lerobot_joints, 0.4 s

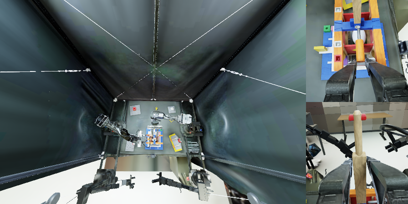R joints -11 23 -8 88 100 -104, -130 -15 323, -100 0 2, 0 100 -1, 21. L joints -29 -11 29 38 34 -53, -139 72 201, -2 -72 -69, -100 2 0, 13. Camera -180 15 1234, 43 -1 -90, 1 -100 1
{"right_j1.pos": -11.3, "right_j2.pos": 22.5, "right_j3.pos": -8.3, "right_j4.pos": 88.2, "right_j5.pos": 100.4, "right_j6.pos": -104.1, "right_grip.pos": 33, "left_j1.pos": -29.1, "left_j2.pos": -11.3, "left_j3.pos": 29.3, "left_j4.pos": 37.8, "left_j5.pos": 33.9, "left_j6.pos": -52.9, "left_grip.pos": 20}

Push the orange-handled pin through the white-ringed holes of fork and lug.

{"right_j1.pos": -11.3, "right_j2.pos": 22.5, "right_j3.pos": -8.3, "right_j4.pos": 88.2, "right_j5.pos": 100.4, "right_j6.pos": -104.1, "right_grip.pos": 11, "left_j1.pos": -28.4, "left_j2.pos": -10.7, "left_j3.pos": 29.6, "left_j4.pos": 39.6, "left_j5.pos": 32.2, "left_j6.pos": -54.2, "left_grip.pos": 0}
